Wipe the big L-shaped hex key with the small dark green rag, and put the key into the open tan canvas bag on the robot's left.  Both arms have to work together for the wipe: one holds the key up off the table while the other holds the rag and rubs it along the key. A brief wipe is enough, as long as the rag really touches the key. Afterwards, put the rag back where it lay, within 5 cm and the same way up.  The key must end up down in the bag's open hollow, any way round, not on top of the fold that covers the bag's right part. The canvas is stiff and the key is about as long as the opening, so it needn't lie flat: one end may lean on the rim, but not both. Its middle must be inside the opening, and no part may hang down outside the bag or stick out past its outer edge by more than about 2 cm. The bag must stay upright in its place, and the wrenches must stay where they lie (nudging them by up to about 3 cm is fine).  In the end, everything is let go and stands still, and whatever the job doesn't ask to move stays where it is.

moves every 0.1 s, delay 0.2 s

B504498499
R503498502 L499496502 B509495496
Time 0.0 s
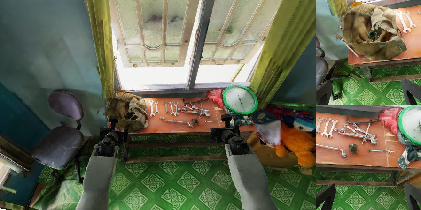C549 R586679365507560580599486502089e580651213 L445680363493560580599515498089e453651211 E500549

R503498502 L499496502 B513493494
R502498501 L499496502 B516491494
R501498501 L499496502 B518490492
L499496502 B518490492
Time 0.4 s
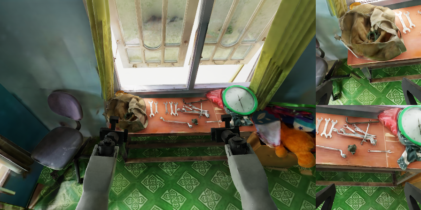C550 R589687362507560580599486501089e581659210 L448688362493560580599515497089e454659210 E500549

L499497502 B518490492
L499498501 B518490492
B518490492
B518490492
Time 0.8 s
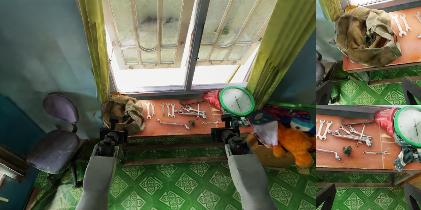C549 R590678366507560580599486502089e583649214 L450679365493560580599515497089e456649213 E500549

B518490492
B518490492
B518490492
B518490492
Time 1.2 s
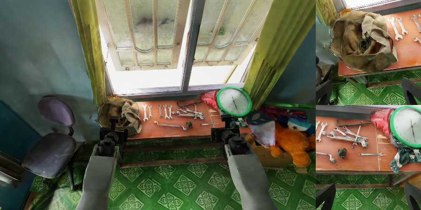C549 R588680365507560580599486502089e580652213 L447681364493560580599515497089e453651212 E500549

B518490492
B518490492
B518490492
B518490492
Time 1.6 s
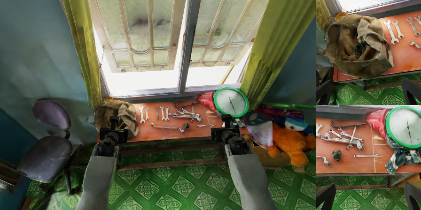C549 R585683365507560580599486501089e578655213 L444684364493560580599515497089e451654212 E500549

B518490492
B518490492
B518489492
B518489492
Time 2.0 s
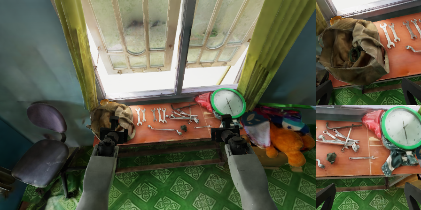C549 R586680365507560580599486501089e578651213 L445681365493560580599515497089e451651213 E500549

B519489492
B519490492
B519490491
B518490492
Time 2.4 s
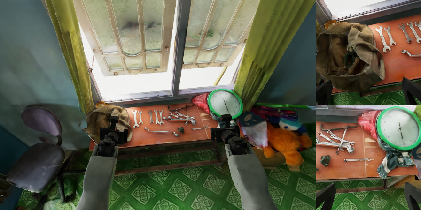C549 R584683366507560580599486501089e576655214 L443684365493560580599515497089e449654213 E500549

B518490492
B518490492
B518490492
B518490492
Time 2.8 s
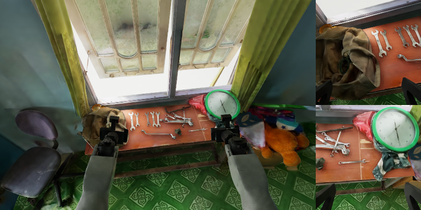C550 R584684364507560580599486502089e578655212 L443685362493560580599515498089e450655210 E500549

B518490492
B518490492
B518490492
B518490492
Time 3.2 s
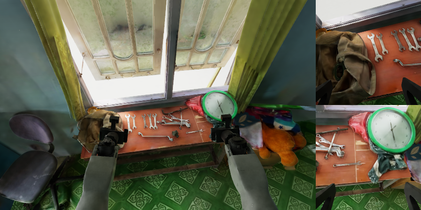C549 R585681370507560580599486502089e578652218 L444682369493560580599515497089e450652217 E500549

B518490492
B518490492
B519490492
B519490492
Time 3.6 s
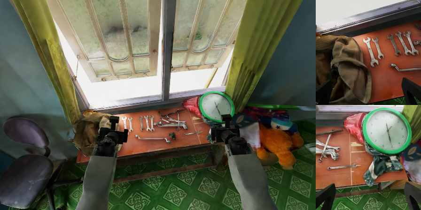C549 R588679365507560580599486502089e581651213 L447680363493560580599515497089e454651211 E500549

B519490492
B518490491
B518490492
B518490492
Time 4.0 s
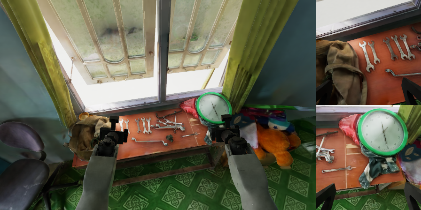C549 R584680364508560580599486501089e576652212 L444681364494560580599515496089e449651212 E500549

B518490492
B518490492
B518490492
B518490492
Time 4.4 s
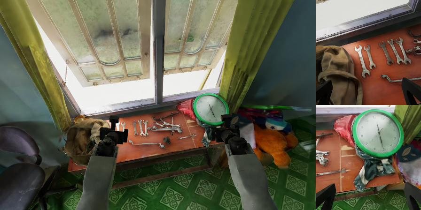C549 R584684366507560580599486502089e578655214 L444685364493560580599515497089e451655212 E500549

B519490491
B519490492
B519490492
B518490492
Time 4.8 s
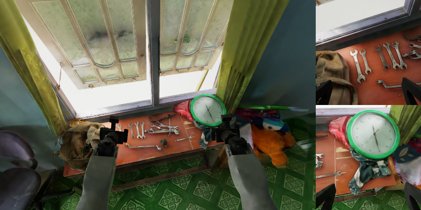C549 R586677365508560580599486501089e577649213 L445678365494560580599515496089e450649213 E500549

B518490492
B518490492
B518490492
B519490492
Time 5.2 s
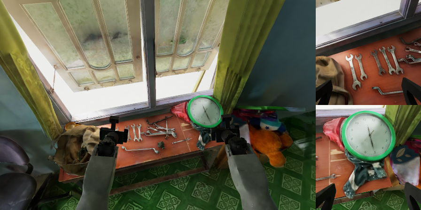C550 R584680365506560580599486502089e578651213 L443681363492560580599515498089e451651211 E500549

B519490492
B519490492
B518490492
B518490492
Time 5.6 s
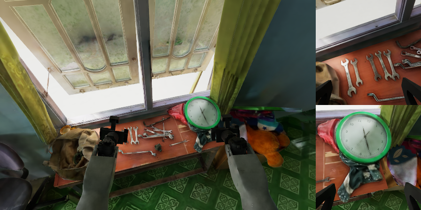C549 R586677370507560580599486502089e579649218 L446678369493560580599515497089e452648217 E500549

B518490492
B518491492
B518491491
B518490491
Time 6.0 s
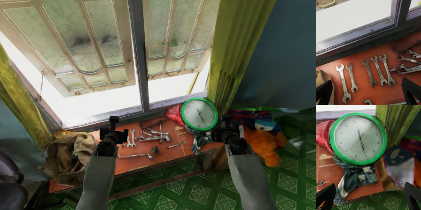C549 R585681367507560580599486502089e578653215 L444682366493560580599515497089e450653214 E500549

B518490492
B519490492
B519490492
B519490492
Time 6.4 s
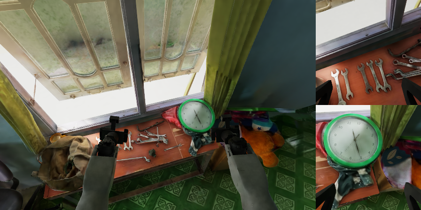C549 R586682368507560580599486501089e579653216 L446683368493560580599515497089e452653216 E500549

B519490492
B518490492
B518490492
B518490492
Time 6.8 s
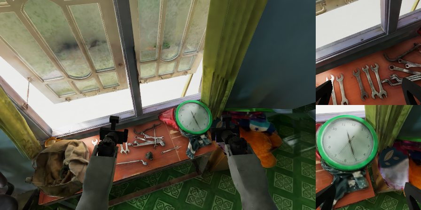C549 R587682368507560580599486502089e581654216 L446683366493560580599515498089e453653214 E500549

B518491492
B519491492
B519491492
B519490492
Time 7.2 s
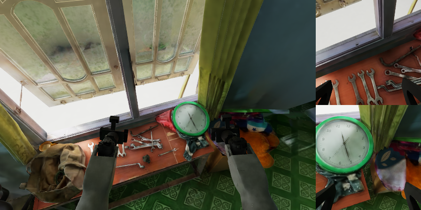C550 R583684364507560580599486502089e577656212 L442685362493560580599515497089e449656210 E500549

B519490492
B518490492
B518490492
B518490492
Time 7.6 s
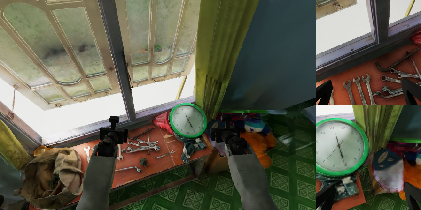C550 R583685361507560580599486501089e575656208 L442686360493560580599515496089e447656208 E500549

B518490492
B519490492
B519490492
B519491492
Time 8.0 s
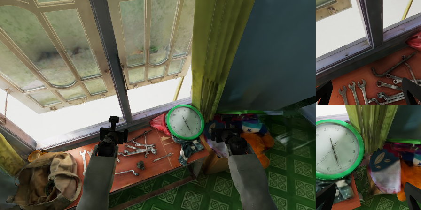C549 R588682365508560580599486501089e580654213 L447683365494560580599515496089e452653212 E500549

B519491491
B518491492
B518490492
B518490492
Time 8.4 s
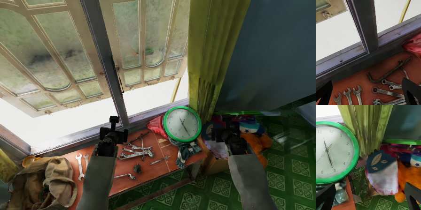C549 R585682367507560580599486501089e578654215 L444683366493560580599515497089e451654214 E500549

B518490492
B519490492
B519490492
B519490492
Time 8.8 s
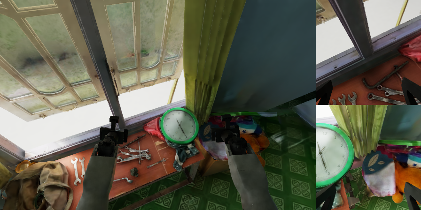C549 R585681366507560580599486502089e579652214 L444682364493560580599515497089e451652212 E500549

B519490492
B518491492
B518491492
B518491492
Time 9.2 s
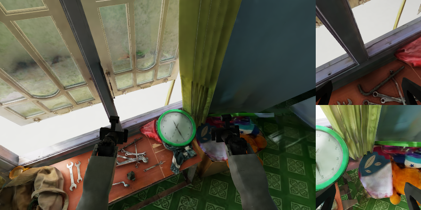C550 R586682363507560580599486501089e578654211 L445683362493560580599515497089e451653210 E500549

B518490492
B519490492
B519490492
B519490492
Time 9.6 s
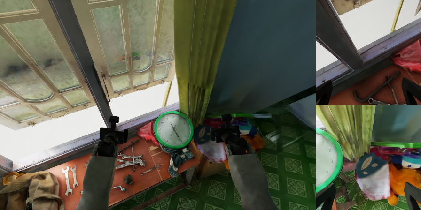C549 R584681366508560580599486500089e575652214 L444682368494560580599515495089e447652215 E500549

B519491492
B518491492
B518491492
B518490492
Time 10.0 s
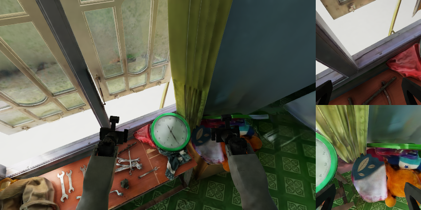C549 R587681363507560580599486501089e579653211 L446682363493560580599515497089e452653210 E500549

B518490491
B514493494
B510495496
B506497498
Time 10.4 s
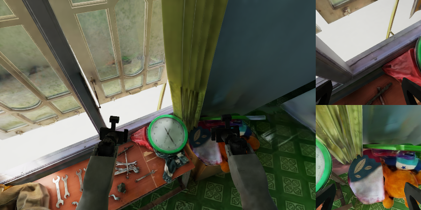C549 R586683366507560580599486501089e578655214 L445684365493560580599515497089e451655213 E500549

hold
hold
hold
hold
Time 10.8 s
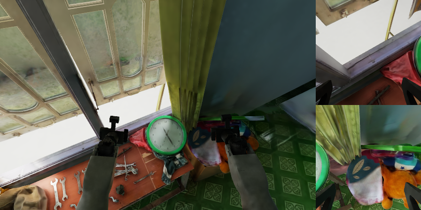C549 R584681366507560580599486502089e577653214 L443682365493560580599515497089e450652212 E500549

L500500501501500499500e500500500
L501500503503499497500e501500501
L502500506505497494500e503500501
L503502509507494491500e505500502
L502504510509491487500e507500502
L500504511510489484500e508500503
L497506510511486482500e509500503
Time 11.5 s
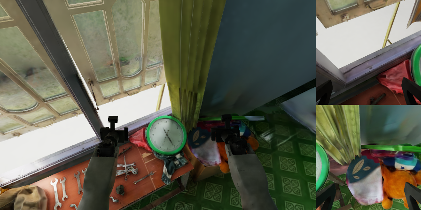C549 R584681366507560580599486502089e577653214 L444682368493552585600503506089e451653213 E500549

L491510508511482481500e509500503
L485515504510478479500e510500504
L481522499507475477500e511500504
L478528492505472476500e511500504
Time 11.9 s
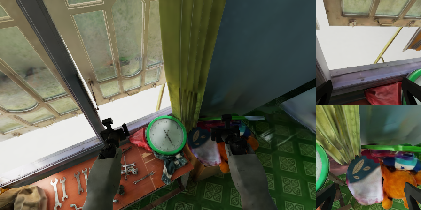C549 R584681366507560580599486502089e577653214 L440685371484541590592474528089e455653214 E500549

L477535486503470476500e511500504
L479541479500469476500e511500504
L483548473497469477500e511500504
L489550469496470478500e510500504
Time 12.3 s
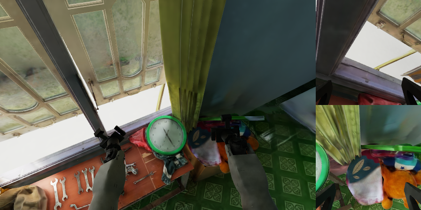C549 R584681366507560580599486502089e577653214 L431698365462546580559446559089e458653215 E500549

L495549467494472479500e509500504
L500546466493474480500e509500503
L505540468493478483500e508500503
L507533473494482486500e507500502
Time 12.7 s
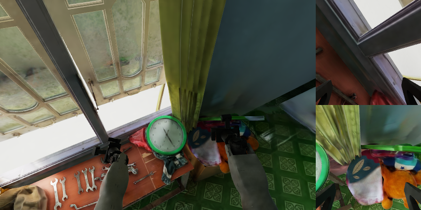C549 R584681366507560580599486502089e577653214 L427718352450565557513440579089e461653216 E500549

L507524479495486490500e505500502
L505514488497491494500e503500502
L502505496499497497500e501500501
hold
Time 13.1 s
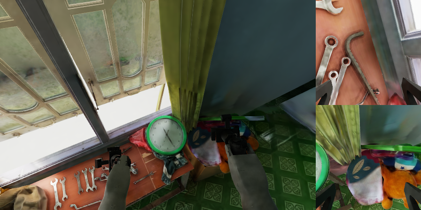C549 R584681366507560580599486502089e577653214 L429728342450576542488446583089e463653216 E500549

hold
hold
hold
L501503502499498498460
L501505504498496496460
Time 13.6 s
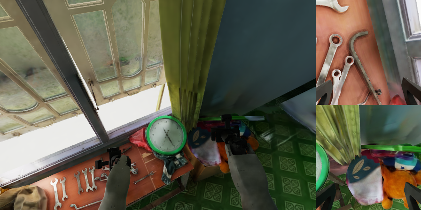C549 R584681366507560580599486502089e577653214 L429728342451576542487446583089e464653217 E500549

L502504505498496496460
L502503507498497496477
L501504506498496496493e496499513
L500505503497496496500e494499511
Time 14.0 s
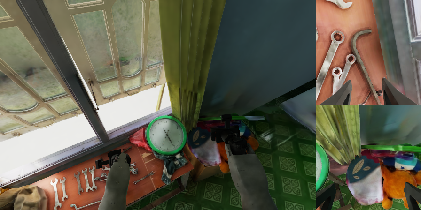C549 R584681366507560580599486502089e577653214 L430730344453580538481449584033e464653220 E500549

L499504504498496497500
L497504505498496497500
L498505505498496497500
L499504505498496496500
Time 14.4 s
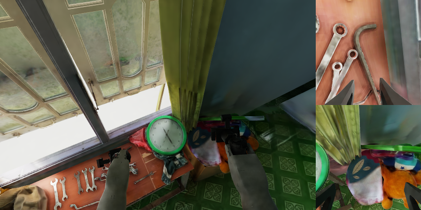C549 R584681366507560580599486502089e577653214 L431732345456583533474453584032e464652224 E500549

L501505505497496495500
L502504504497496496500e495498512
L501504505498496497500e493498513
L499504506498496497500
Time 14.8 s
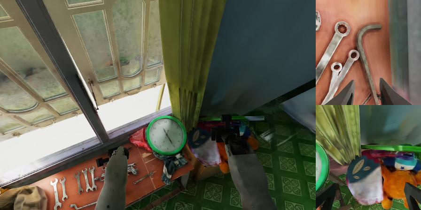C549 R584681366507560580599486502089e577653214 L431735346460588527465459584032e464651229 E500549

L496504504498496497500
L496504504498496496500
L498505504497495496500
L499505504497496496500
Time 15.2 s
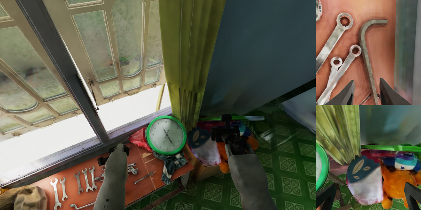C549 R584681366507560580599486502089e577653214 L431737348463590523460462584032e463651234 E500549

L499504505498496496500e493497513
L500505505498496496500e492496513
L498505503497496497500
L494504503497496497500
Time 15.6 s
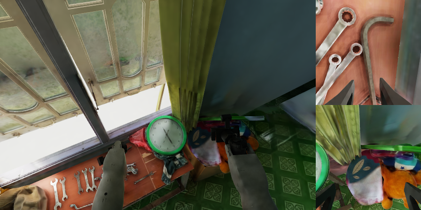C549 R584681366507560580599486502089e577653214 L432739349468593518453468582032e463650238 E500549

L495504503498496497500
L496504503498496497500
L497505502498496497500
L498506502497495496500
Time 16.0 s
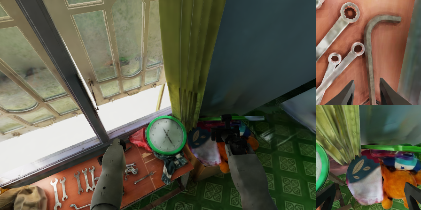C549 R584681366507560580599486502089e577653214 L431741350472595513448473581032e461648244 E500549

L498505502497496496500e491495512
L498504503498497497500e490496510
L493504503
L491505501
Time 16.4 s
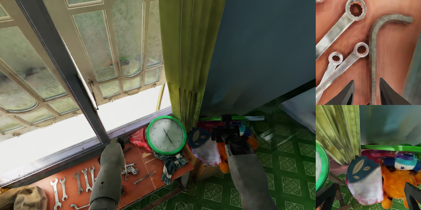C549 R584681366507560580599486502089e577653214 L432744350478597508442480579032e460647248 E500549

L494506501
L496506502
L497505502
L497504503
